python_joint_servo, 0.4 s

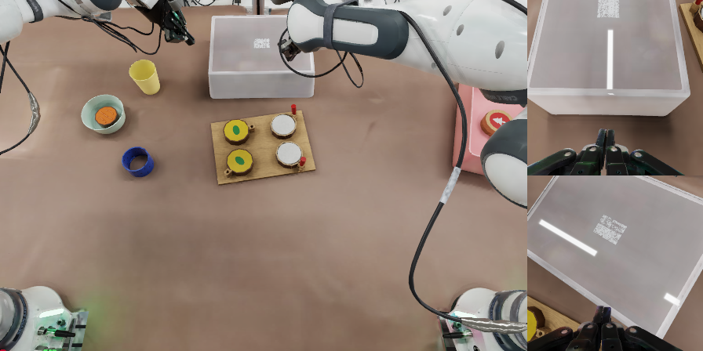R joints 44 38 -14 -87 25 139 -15, 643 -81 167, 16 28 -95, 57 -81 -14, 0. L joints 5 59 -38 -66 7 127 71, 737 206 124, 2 -46 -89, -100 -2 -1, 0. Camera 19 -15 867, 37 1 -93, 0 -100 0
right.servo_j([0.762, 0.655, -0.249, -1.517, 0.439, 2.432, -0.269])
right.gripper.move(0.000)
left.servo_j([0.094, 1.032, -0.664, -1.153, 0.130, 2.216, 1.235])
left.gripper.move(0.000)

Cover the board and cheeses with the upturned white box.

right.servo_j([0.382, 0.714, -0.026, -1.400, 0.557, 2.321, -1.124])
left.servo_j([0.101, 1.082, -0.684, -1.086, 0.112, 2.186, 1.277])
